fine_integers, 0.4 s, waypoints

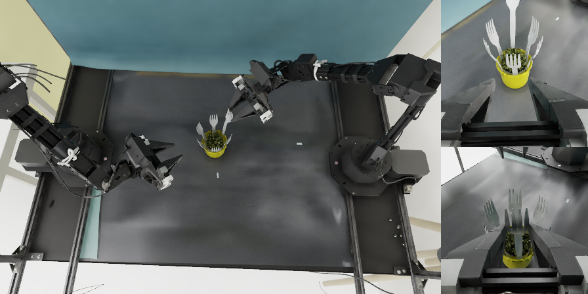R 92 -30 194, -55 77 -31, 81 59 1, 24. L -27 128 188, 58 -71 -40, -78 -62 -3, 37. Camera -307 -13 951, 36 1 -93, 3 -100 0
9154,-2985,19380,-8761,-17363,-6498,2365,-2734,12793,18755,20689,-10185,13690,3658

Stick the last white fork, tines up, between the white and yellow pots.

9199,-2939,18390,-8857,-17321,-6365,0,-2718,12821,18755,20704,-10167,13678,3760
